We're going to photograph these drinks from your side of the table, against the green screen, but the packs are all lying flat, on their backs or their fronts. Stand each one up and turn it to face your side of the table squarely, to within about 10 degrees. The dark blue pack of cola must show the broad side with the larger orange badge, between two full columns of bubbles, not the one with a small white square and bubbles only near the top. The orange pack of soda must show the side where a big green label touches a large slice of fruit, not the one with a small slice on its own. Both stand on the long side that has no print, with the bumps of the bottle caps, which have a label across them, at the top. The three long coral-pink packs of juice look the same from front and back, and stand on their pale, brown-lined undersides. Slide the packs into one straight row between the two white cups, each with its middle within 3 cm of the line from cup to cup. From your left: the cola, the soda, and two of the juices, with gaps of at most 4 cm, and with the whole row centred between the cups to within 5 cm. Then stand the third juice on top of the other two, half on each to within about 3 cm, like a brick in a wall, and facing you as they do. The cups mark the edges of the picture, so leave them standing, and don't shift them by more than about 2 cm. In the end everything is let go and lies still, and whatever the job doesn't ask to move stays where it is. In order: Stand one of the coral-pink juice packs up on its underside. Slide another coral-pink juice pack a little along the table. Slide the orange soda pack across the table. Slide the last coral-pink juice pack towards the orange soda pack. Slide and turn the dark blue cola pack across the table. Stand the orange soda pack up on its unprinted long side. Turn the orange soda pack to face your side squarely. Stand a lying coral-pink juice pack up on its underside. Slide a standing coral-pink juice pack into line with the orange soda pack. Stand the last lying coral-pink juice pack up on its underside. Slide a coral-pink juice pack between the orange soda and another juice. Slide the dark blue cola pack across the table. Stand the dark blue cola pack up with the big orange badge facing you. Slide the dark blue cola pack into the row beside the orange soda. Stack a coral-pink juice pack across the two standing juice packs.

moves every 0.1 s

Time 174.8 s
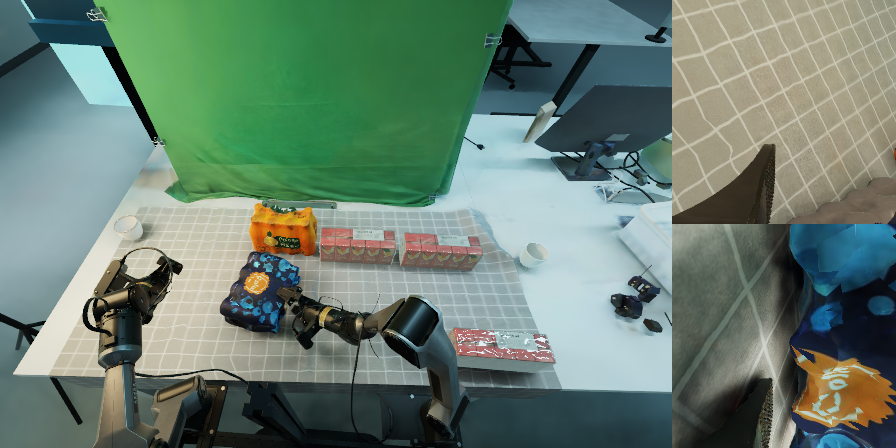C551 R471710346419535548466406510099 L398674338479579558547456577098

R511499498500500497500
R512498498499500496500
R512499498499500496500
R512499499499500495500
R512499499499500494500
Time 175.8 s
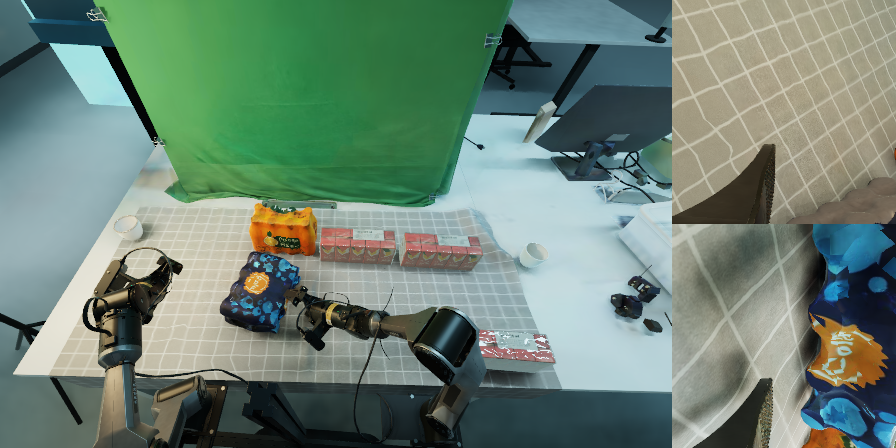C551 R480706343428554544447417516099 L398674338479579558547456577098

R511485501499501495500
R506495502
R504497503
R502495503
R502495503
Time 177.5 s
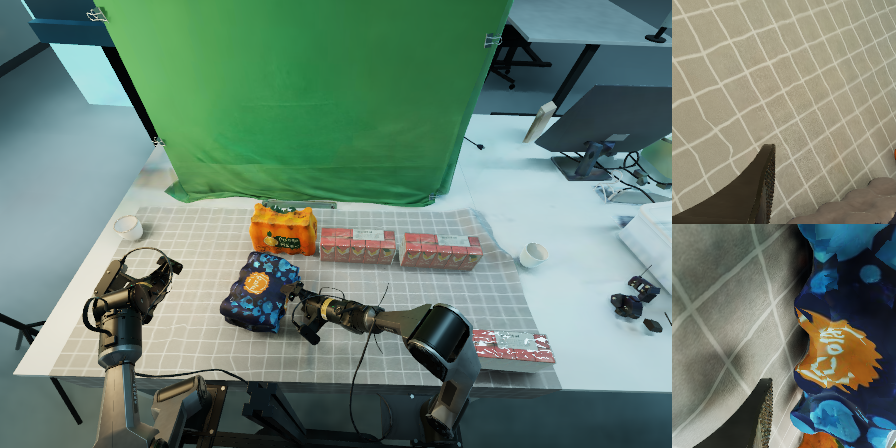C551 R476707347428552545449416515099 L398674338479579558547456577098

R488506501500500503500
R490506500500500503500
R492508499
R493509499501499503500
R493510499501499503500
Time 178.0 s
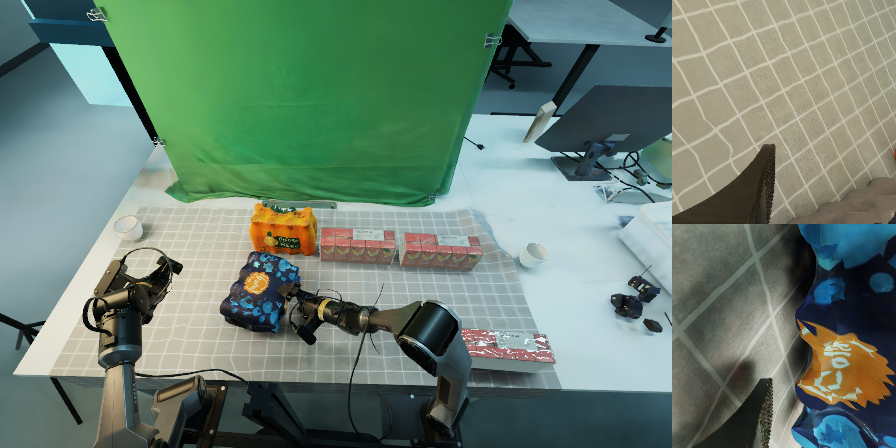C551 R473709348426550546451414515099 L398674338479579558547456577098

R494508498
R496506498
R497507498
R497506498
R497506498
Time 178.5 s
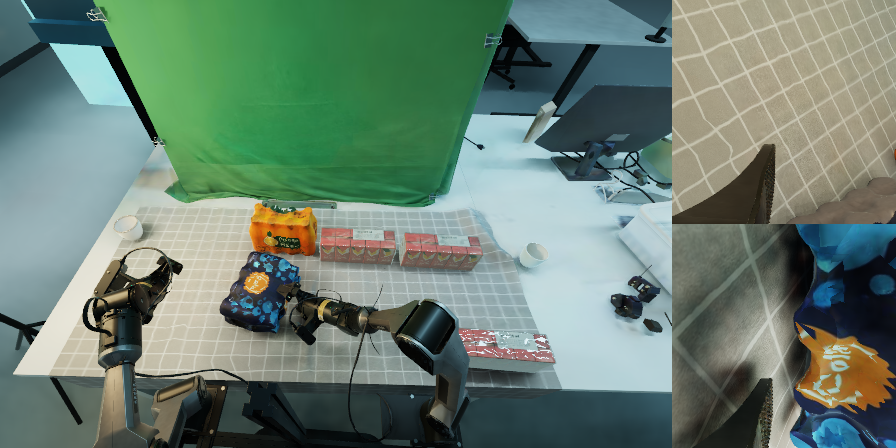C551 R473709348425548546453413514099 L398674338479579558547456577098

R497506497
R497506498
R498506498
R498506497
R498505497
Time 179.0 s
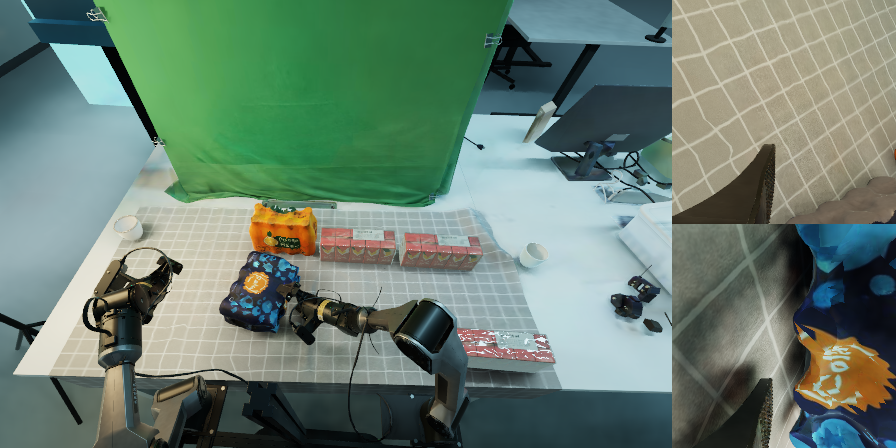C551 R472709348425547546454412514099 L398674338479579558547456577098

R499505497
R499506497
R499505497
R499505497
R499505497
R499505497
R499505497
R498502496500500501500
R497500495501499503500
R495499495502499505500
R493498495502499507500
R491498497502499507500
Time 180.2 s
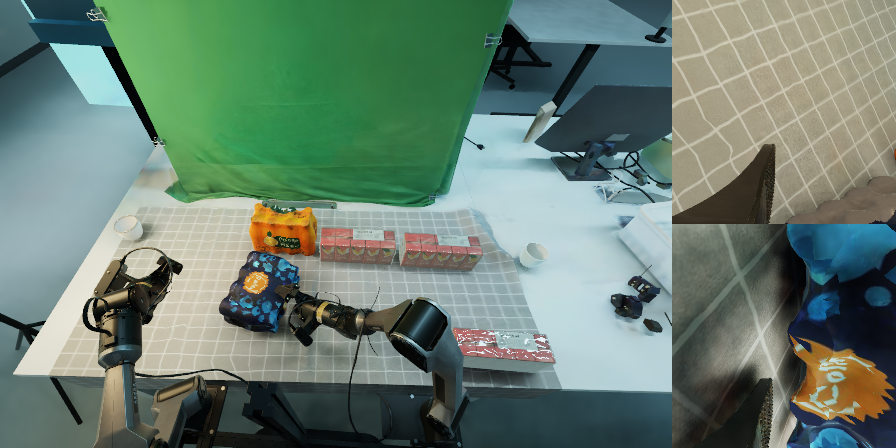C551 R471709347423543547458410513099 L398674338479579558547456577098

R492498499502499506500
R493498501502500505500
R492498501502500505500
R491497502501500504500
R491498502501500503500
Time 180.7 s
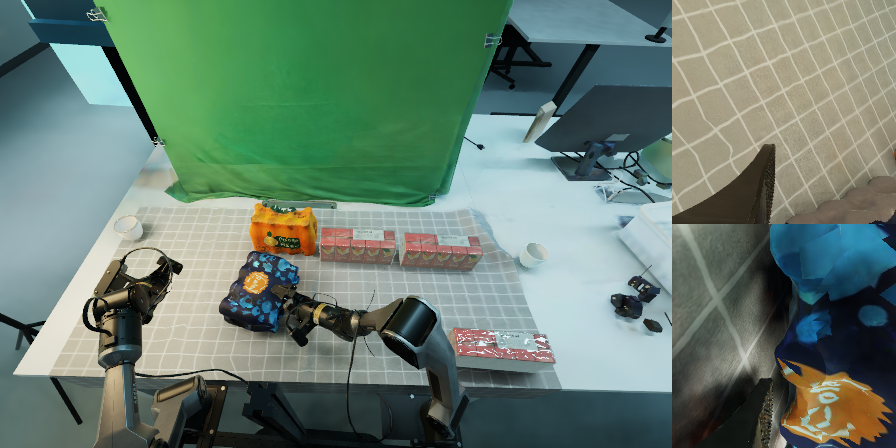C551 R467709348419535548465407510099 L398674338479579558547456577098

R494498502
R493498502
R491498502501500502500
R492498502
R494498501
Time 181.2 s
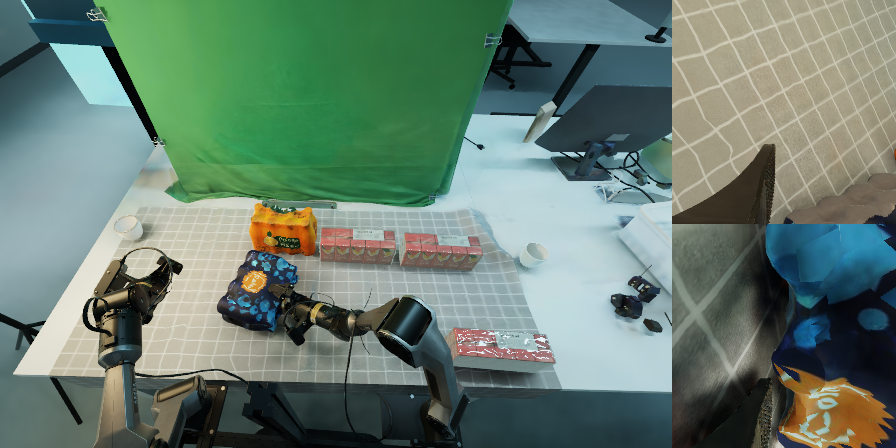C551 R465709349419533548467406510100 L398674338479579558547456577098

R496498500
R497498500
R498498500
R498498500
R498498500
R498498500
R498498500
R499498500
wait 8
R500499500500500500480
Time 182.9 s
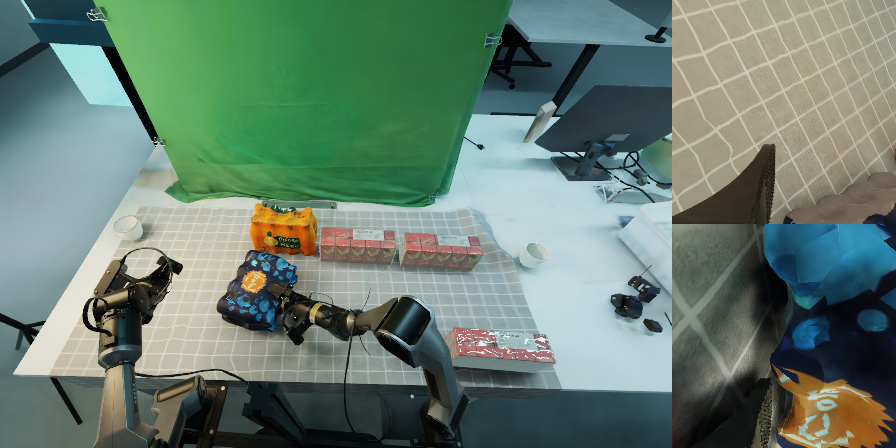C551 R464709349419533548467406510099 L398674338479579558547456577098

R500499500500500500480
R500500500500500500482
R500500500500500500483
R500500500500500500484
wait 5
R499495501500500501490
R497489502500500502490
R494483503499500499490
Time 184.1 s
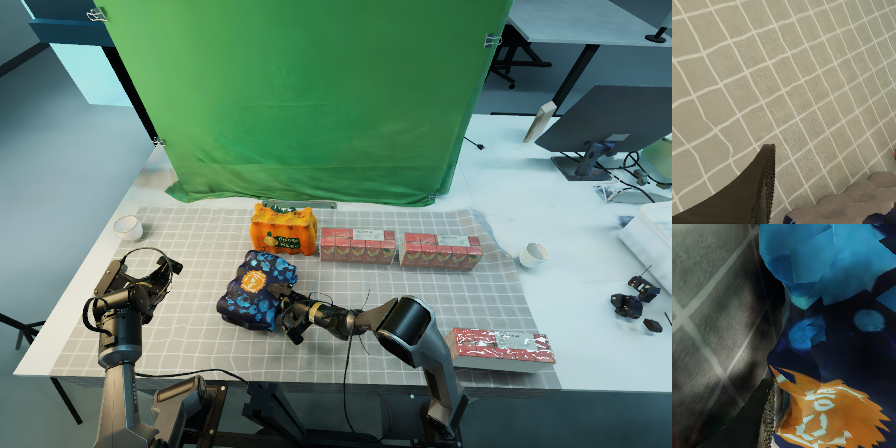C551 R464709349419534548467406510097 L398674338479579558547456577098

R491478503499500497490
R487473502497502493490
R483469501496505490490
R480466503495503487490
R479465506495501485490
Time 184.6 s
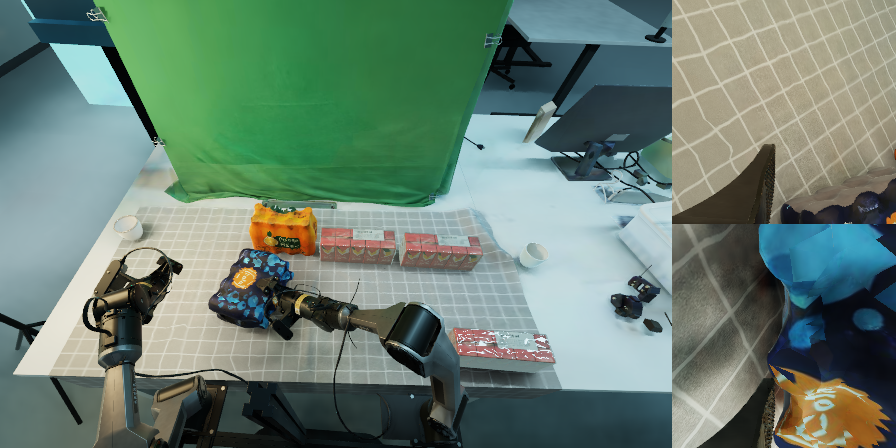C551 R458703350428551547450415517097 L398674338479579558547456577098

R479465510494499484490
R479465511495497483490
R477465511495496483490
R476467511496497484490
R474468510496500485490
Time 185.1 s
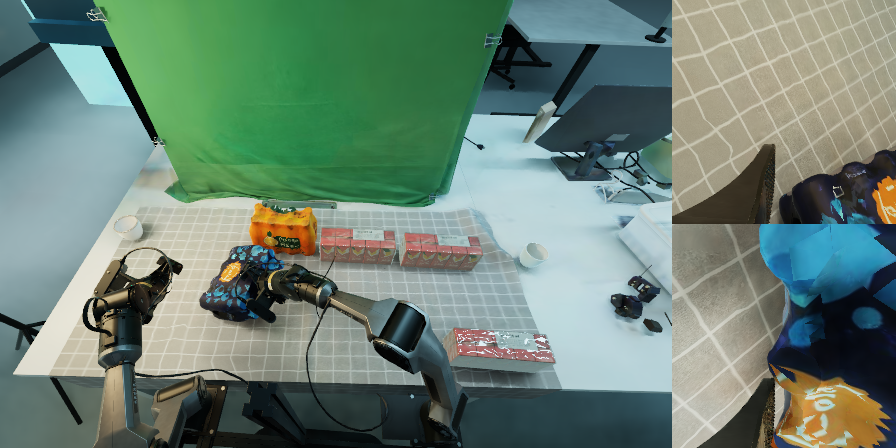C551 R449695353445575537427436522097 L398674338479579558547456577098

R473469508497502486490
R473469508499502493490
R473468508
R479472507503501505490
R484475506504500507490
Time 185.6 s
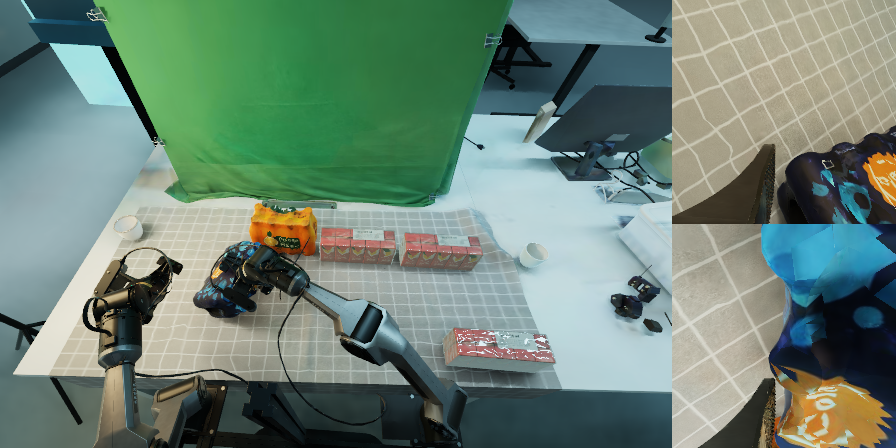C551 R442691356459585533417451526096 L398674338479579558547456577098

R483472506506500515490
R480468507508500522490
R475465508510500527514
R472461510510501530505
R471459511510501529500
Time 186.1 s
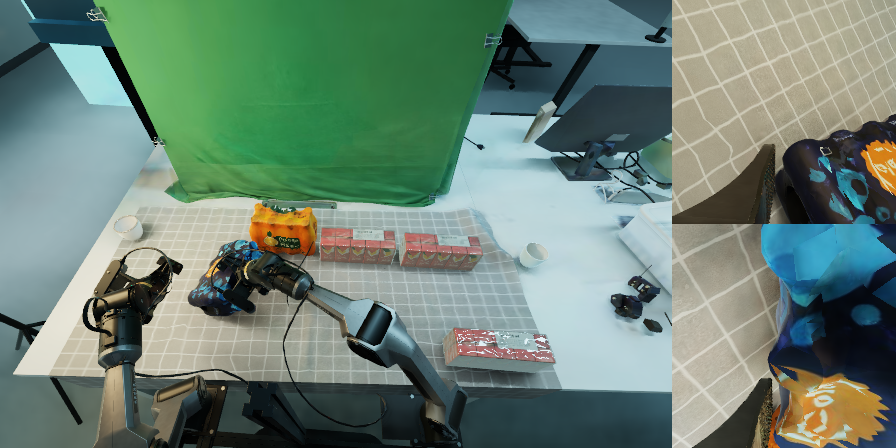C551 R438690357448576538425438522100 L398674338479579558547456577098

R475461510508501526500
R478466509506501522500
R484472507504501517500
R487477506503502514500
R490482506502502512500
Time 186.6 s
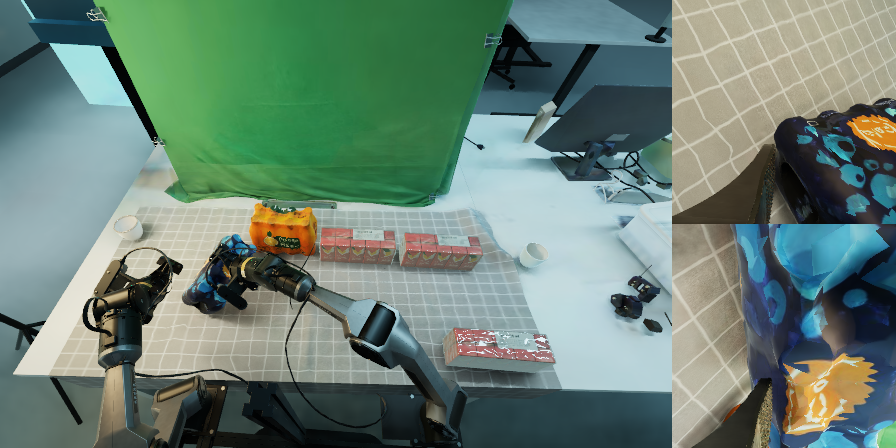C551 R432684359435563542437424517100 L398674338479579558547456577098

R491485506502502512500
R492488505502501510500
R495490505501502508500
R499494504499502505500
R501497503498502503500
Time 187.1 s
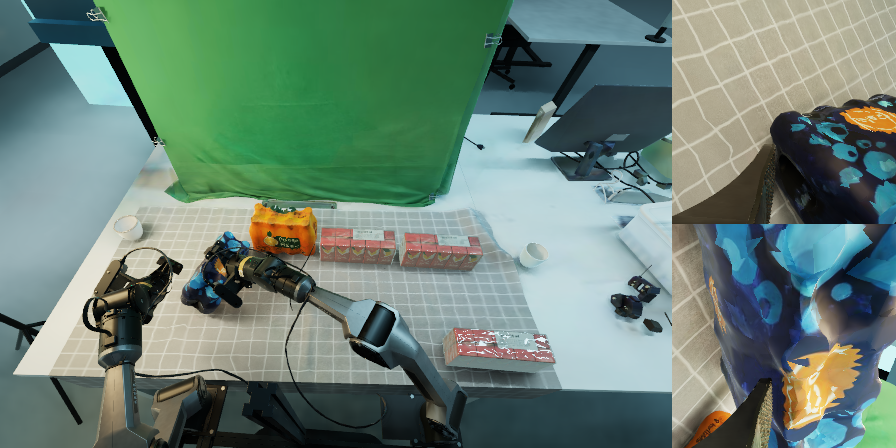C551 R429680359429555544445418514100 L398674338479579558547456577098

R502499503498502502500
R502499503498502502500
R502499503
R502500503
R502500502
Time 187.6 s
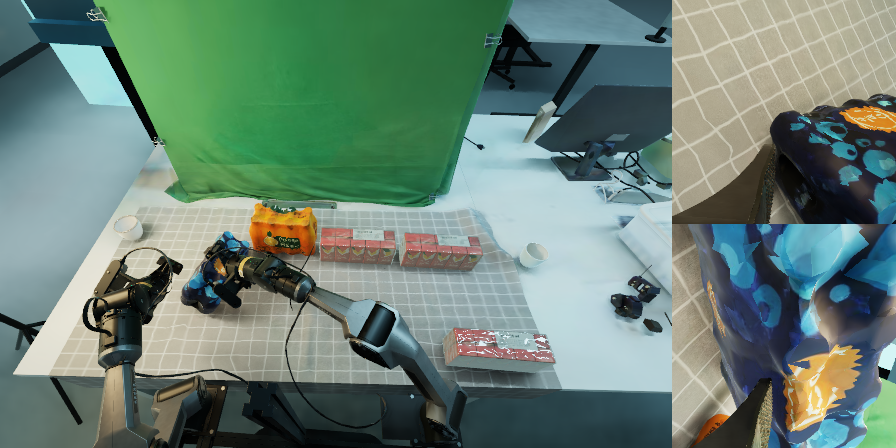C551 R428680359429555544446417516100 L398674338479579558547456577098

R502499501
R502499501
R502498502
R501498502
R501498502
R501498502
R501498501
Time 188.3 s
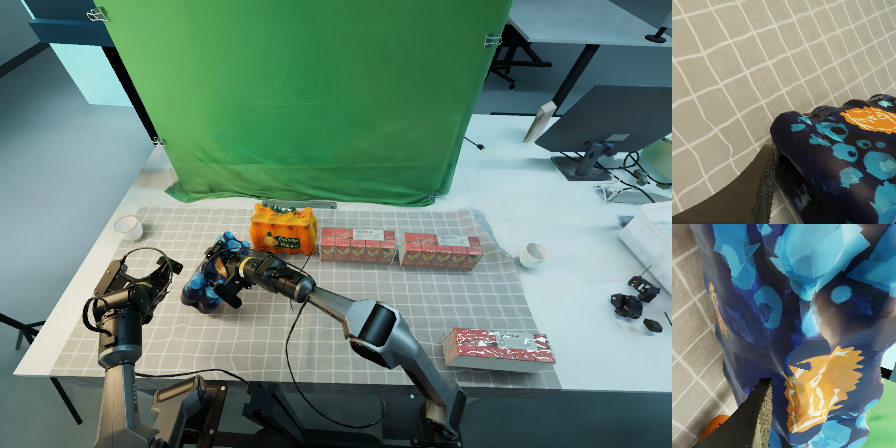C551 R429680359429555544446417516100 L398674338479579558547456577098

R500498501
hold
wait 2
R497498501501499501500
R493497502501499502500
R491497502502499502500
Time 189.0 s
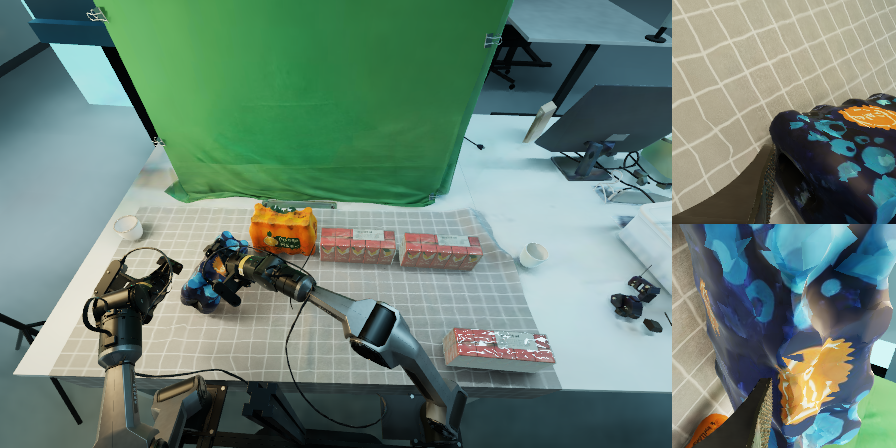C551 R428678360428553544448416515100 L398674338479579558547456577098

R489499502
R488503502501499502500
R488506501
R489508500501499500500
R489508499501499501500
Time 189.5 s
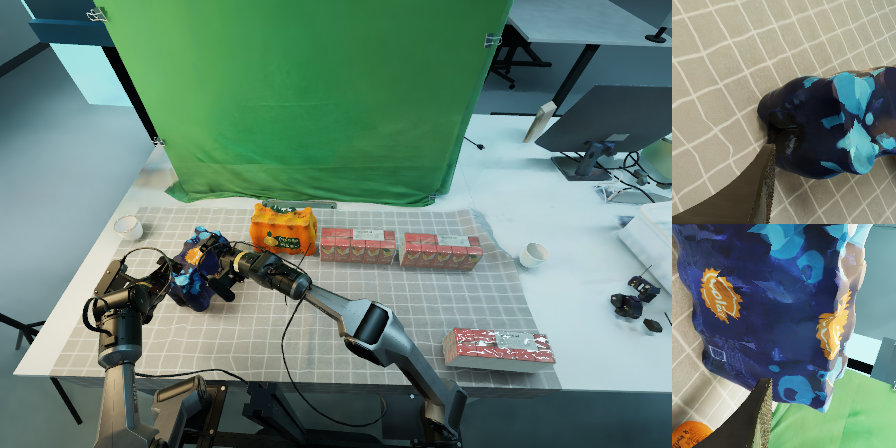C551 R424675362426549546452413513100 L398674338479579558547456577098

R490508498
R489507498
R489506498501499501500
R491508498
R493510497
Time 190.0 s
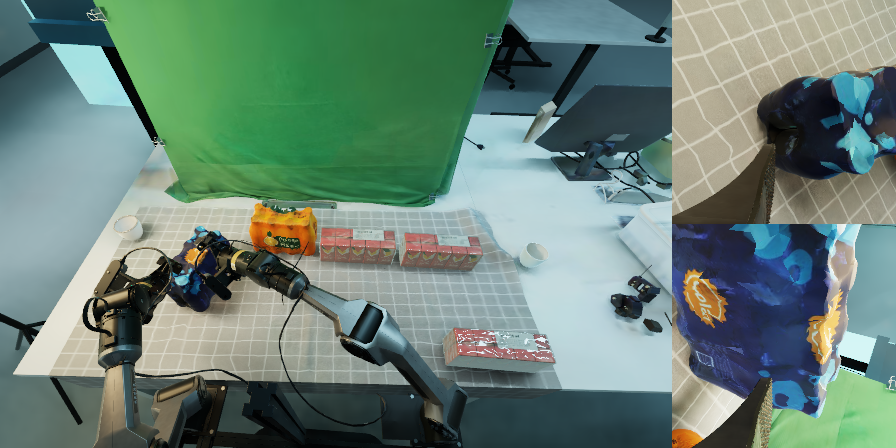C551 R422675363424546546454412513100 L398674338479579558547456577098

R494509496
R495509496
R496508496
R496508495
R496509495
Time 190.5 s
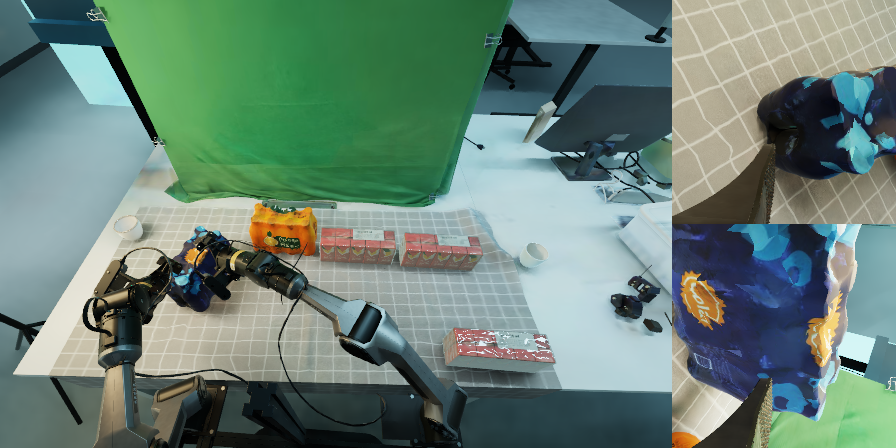C551 R421675363424546546454412513100 L398674338479579558547456577098

R497508496
R498506498
R499503499
hold
hold
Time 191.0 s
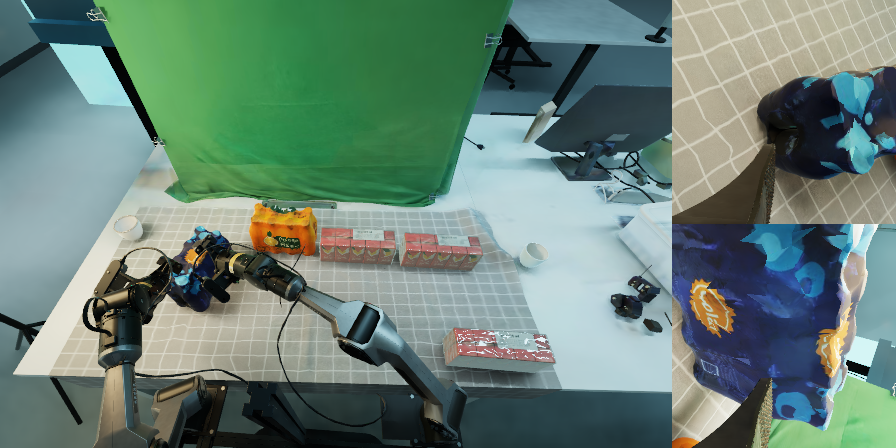C551 R420677362425547546453413512100 L398674338479579558547456577098

hold
R510493498
R520488495
R531476492
R536464490
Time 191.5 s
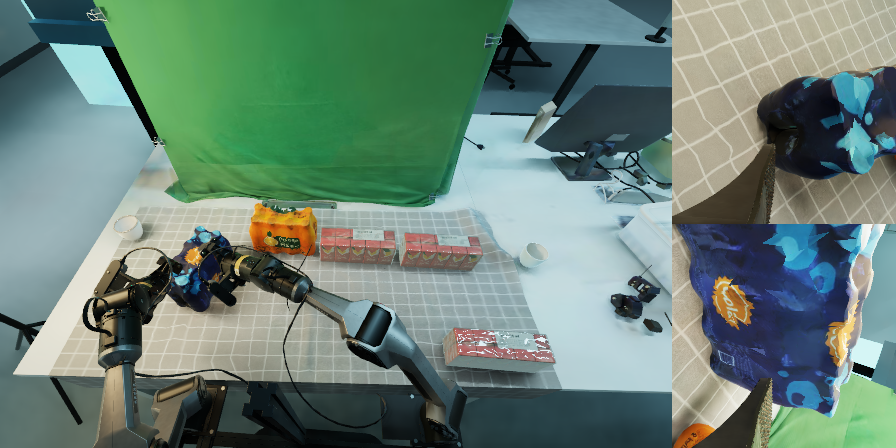C551 R426675359425549545451414512100 L398674338479579558547456577098

R544465509499505503500
R551472528497510503500
R557482541494514502500
R561488545492516501500
R563491541491517501500
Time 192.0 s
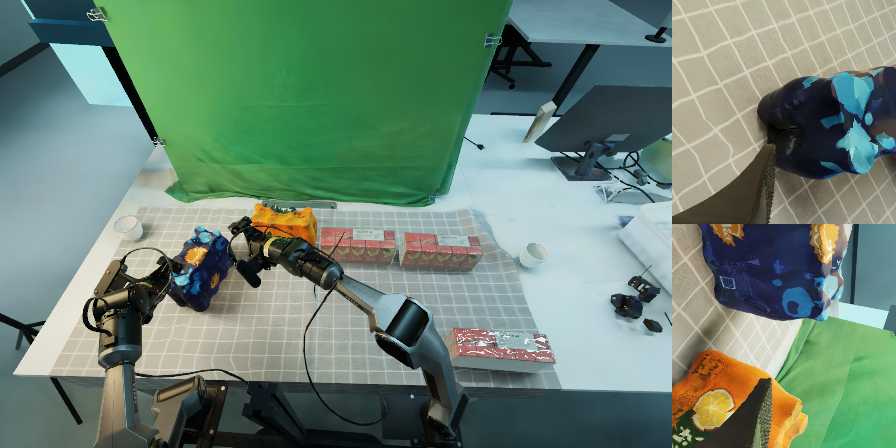C551 R444666368430549552455413521100 L398674338479579558547456577098

R564492537491517502500
R566492533491518502500
R567492531491518502500
R569492527491518503500
R571493525492518502500
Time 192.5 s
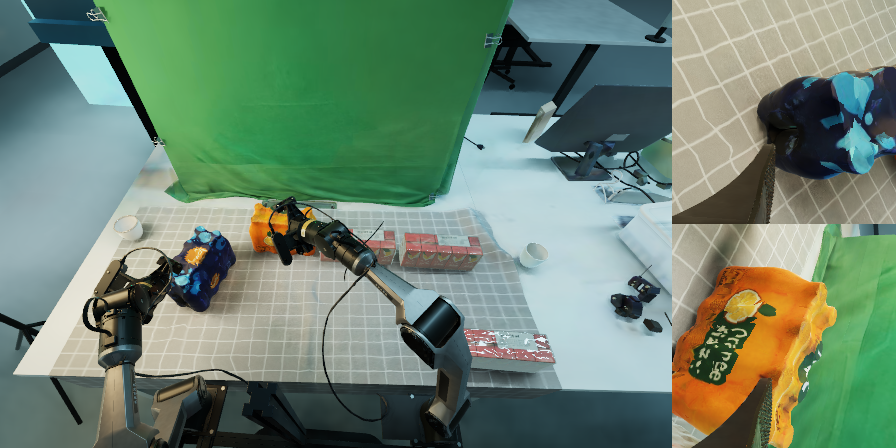C551 R473662383444554563466416542100 L398674338479579558547456577098

R572494521492518503500
R573495518491518503500
R574496513491519503500
R573497509491519504500
R573497504491520505500
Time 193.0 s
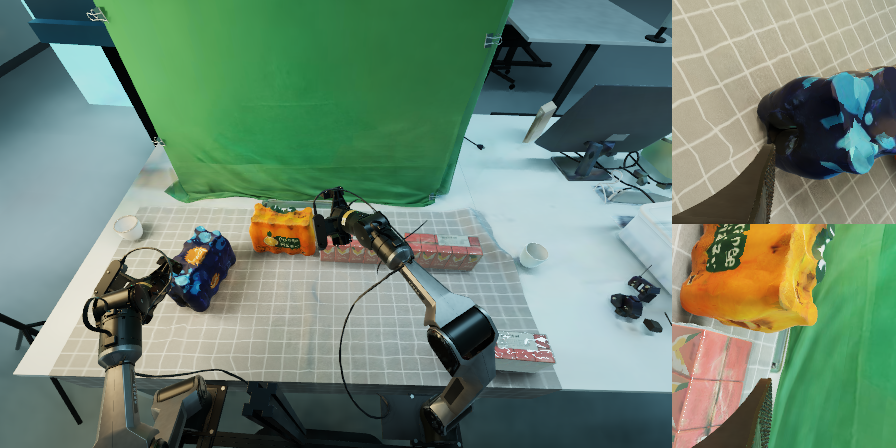C551 R503660389460559570482420557100 L398674338479579558547456577098

R574498501492520505500
R574499497492520505500
R574500494492520505500
R573501488492521506500
R572502484492522507500
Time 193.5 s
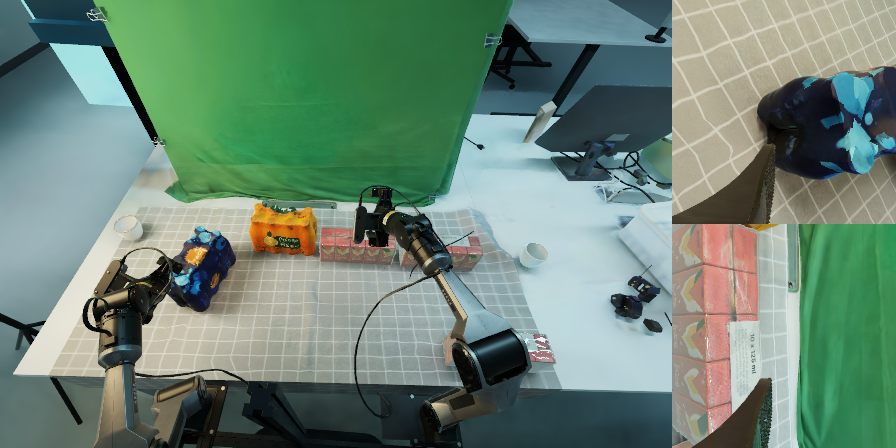C551 R533659387477564574504425566100 L398674338479579558547456577098

R570504479492522508500
R569505476492523508500
R566506471492523508500
R564507467493524508500
R562509463493524508500
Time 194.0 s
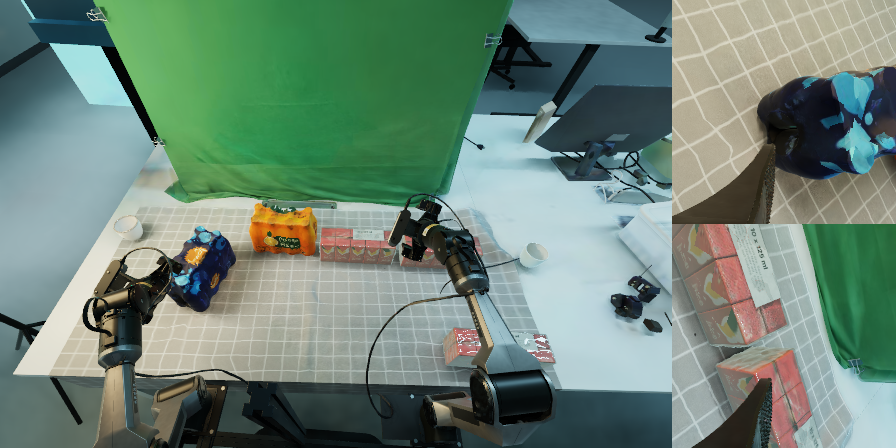C551 R560660377494569572533433566100 L398674338479579558547456577098

R561510460494524509500
R558513456494525509500
R554514452494526509500
R548516448494527510500
R546517446495528510500
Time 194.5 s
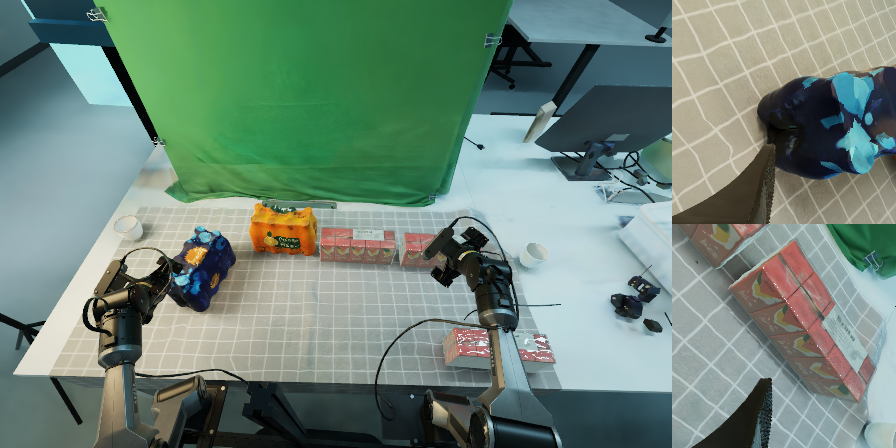C551 R582665358512574567562442553100 L398674338479579558547456577098

R541520442495528511500
R537522440496529511500
R531525438496530511500
R525527437497531512500
R515519457498521509500 L503495509498512503500
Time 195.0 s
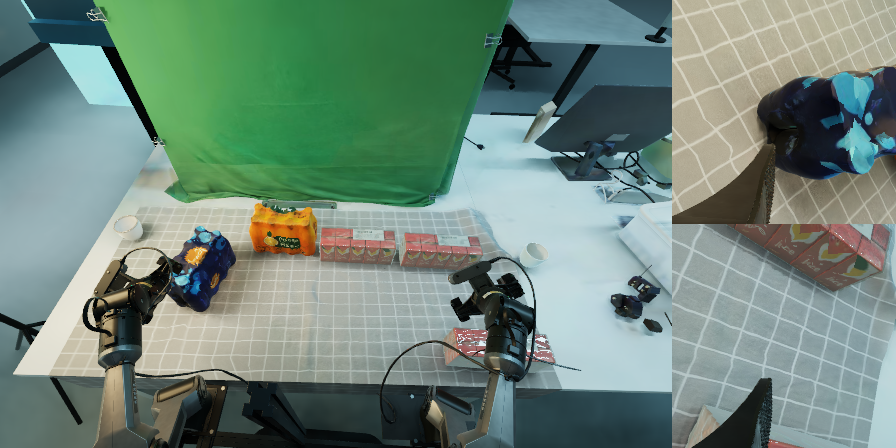C551 R596672336526578556584452527100 L398674338479579558547456577098

R506511477498511505500 L505490518495523507500
R500504493499503503500 L508488525494533509500
R498503497 L509492528493536509500
R498503497 L509496529493537508500
R498503497 L509499530494538508500
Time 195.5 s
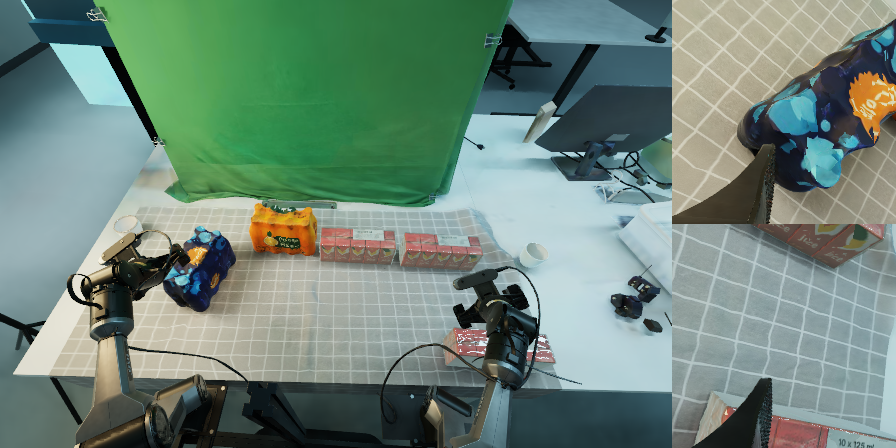C551 R597674330529580553588456519100 L400669349494581558581470550098

R498502498 L508502530496538507500
R499501498 L507506531497538506500
L506508531499539505500
L505510532500539504500
L504515531502539503500
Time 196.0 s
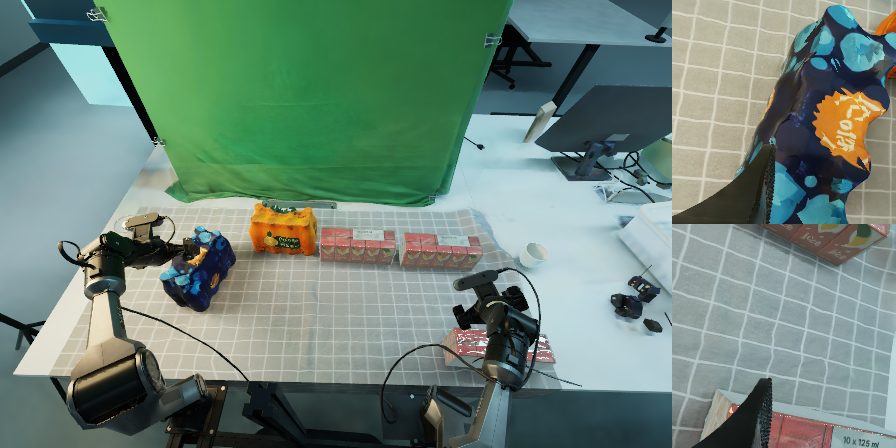C551 R597675330528580553588457519100 L402672362516583553598480502098

L504517531504539502500
L503513521504526500500
L504506511502514499500
L503501503501505498500
L503499501500502498500
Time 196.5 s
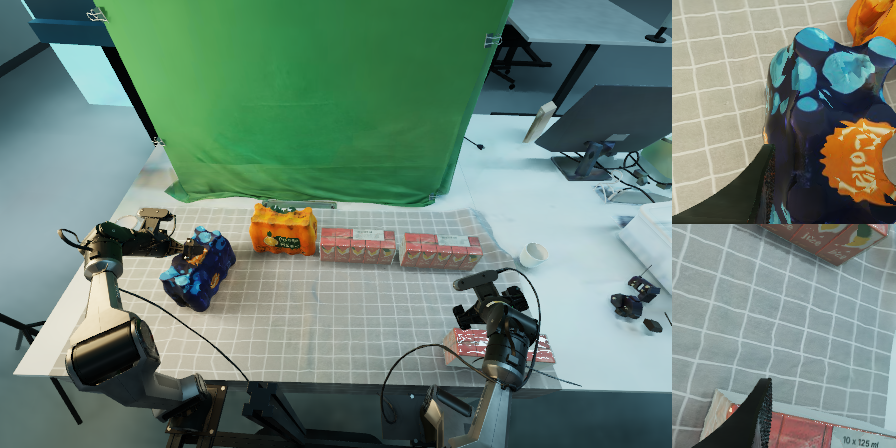C551 R597675330528580553588457519100 L402676369528582550595483475098

L503500501
L503500501
L502500500
hold
hold
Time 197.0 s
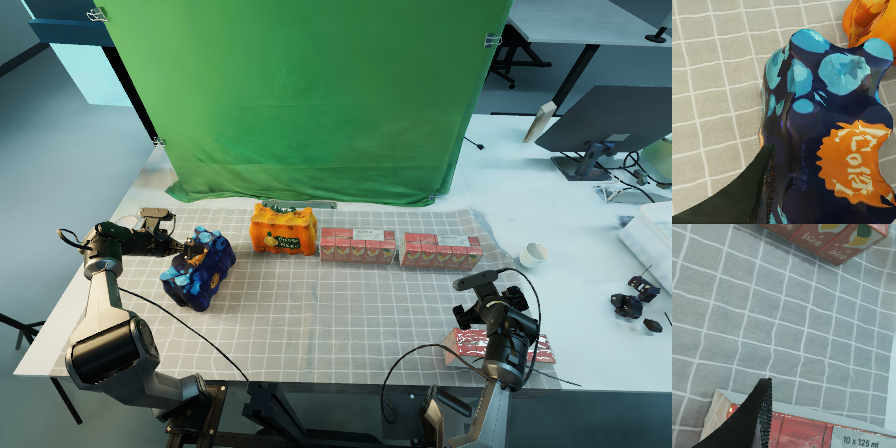C551 R597675330528580553588457519100 L403676369529582549595481474098

hold
hold
L499512501497502499500
L498521501495504499500
L499520500495503499500
L500519499495502499500
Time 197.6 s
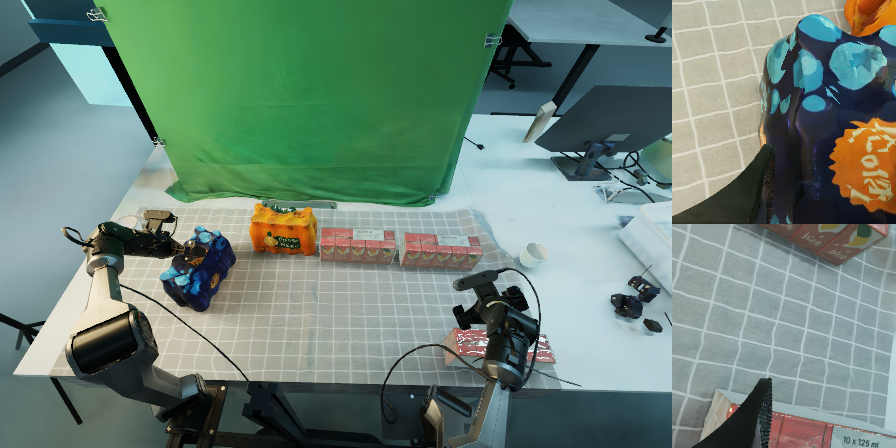C551 R597675330528580553588457519100 L402681370532583545594479472098

L501519498494502499500
L501516498495502500500
L502516497495502500500
L502515497495502500500
L502516497495502500500
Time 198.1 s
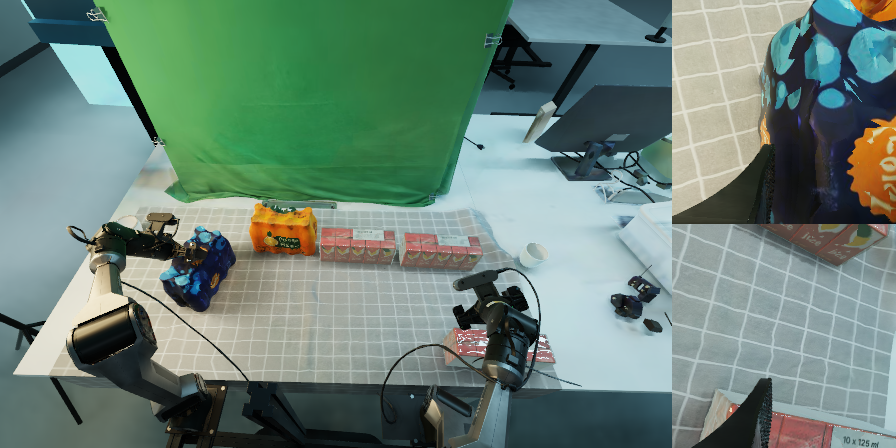C551 R597675330528580553588457519100 L402685370534584542593476473098

L502514496495502501500
L502513496495502501500
L502513496495502501500
L501514497495501500500
L501514497495501501500
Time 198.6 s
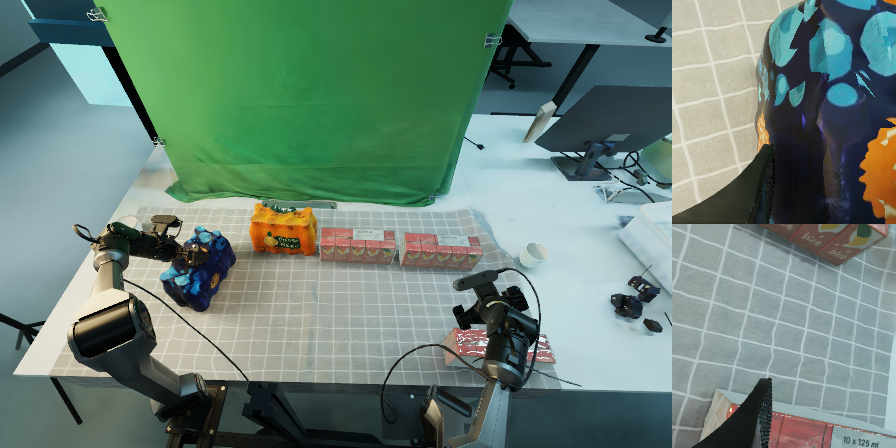C551 R597675330528580553588457519100 L402688370535586538593474472098

L500511497496501501500
L500508497497501501500
L499506496
L499505497
L499505497498500502460
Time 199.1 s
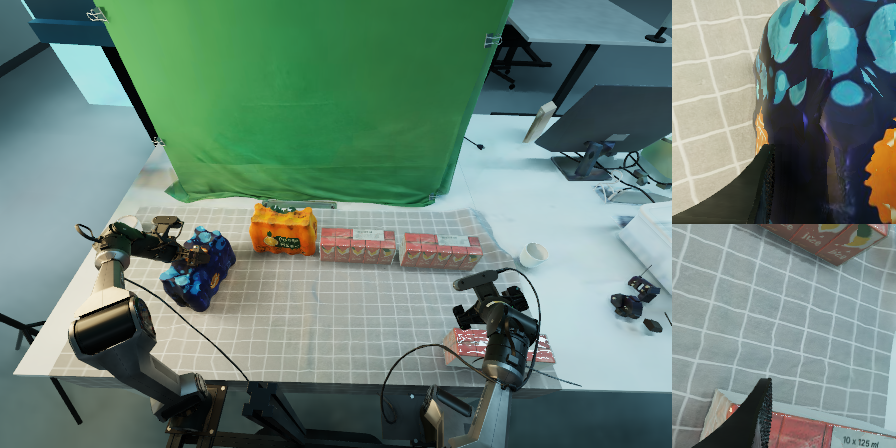C551 R597675330528580553588457519100 L403690370536586536592473472098

L500505497498500502460
L499505497498500502460
L500504497498500501460
L501504497498500500460
L501504497
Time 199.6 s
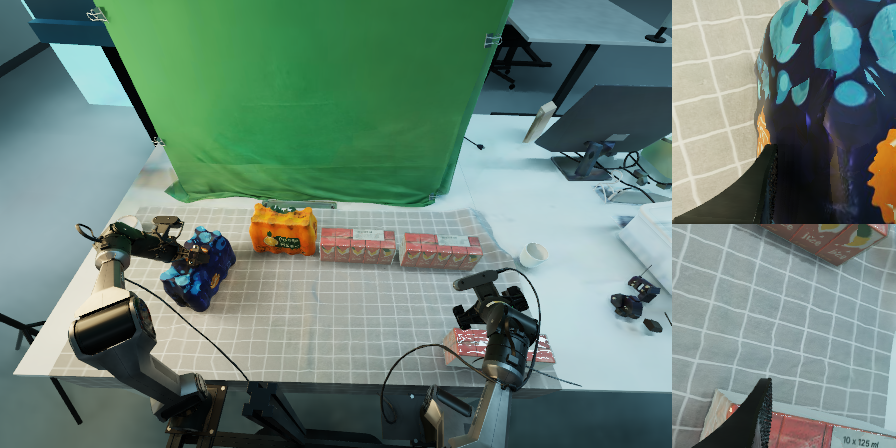C551 R597675330528580553588457519100 L403690370536586536592474472096

L500504497
L500504497
L500503498
L500503498
L500503498
L500503498
L500503498
L500503498
L500503498
L500503498
L500503498
L500503498
L500503498
L495502494499498500490
L489500491499496500490
L486500493498489500490
L482499494497482499490
L481499499497476499490
L481498503497472499490
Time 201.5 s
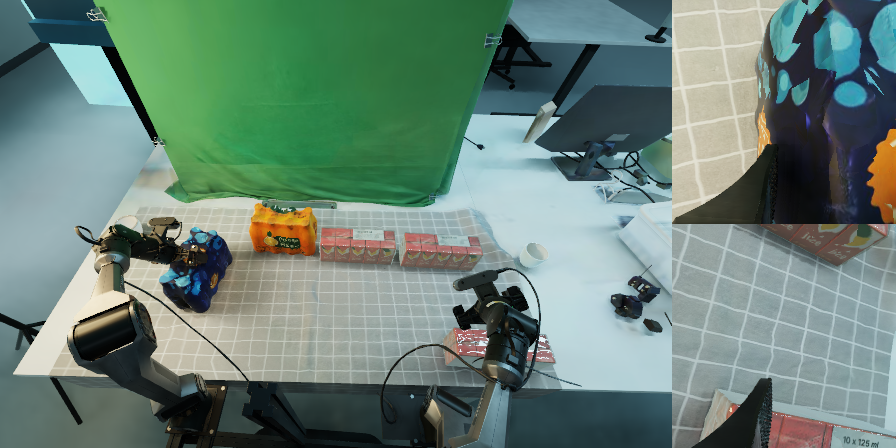C551 R597675330528580553588457519100 L401690369532587538595474480095

L483498508498469498490
L484498513500468498490
L485498517501467498490
L485498519502467498490
L485497522502466498490
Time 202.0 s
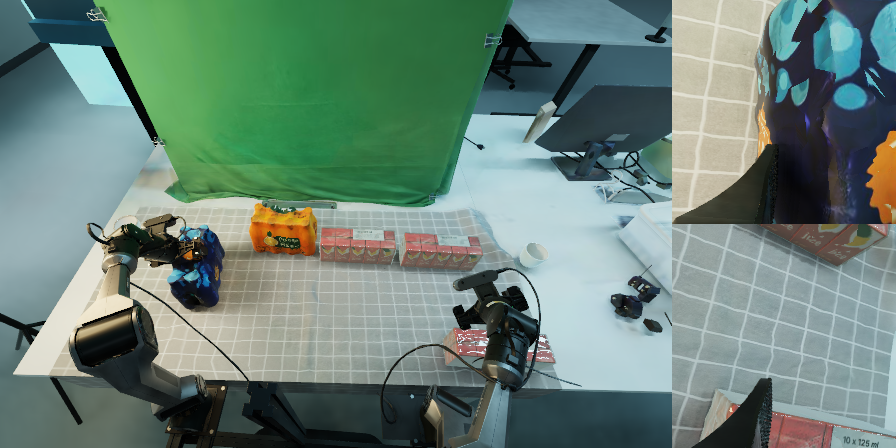C551 R597675330528580553588457519100 L399690371519589542596474511095

L485497523503466499490
L485497525503466499490
L485497525504467499490
L485497526504468499490
L485497527504468499490
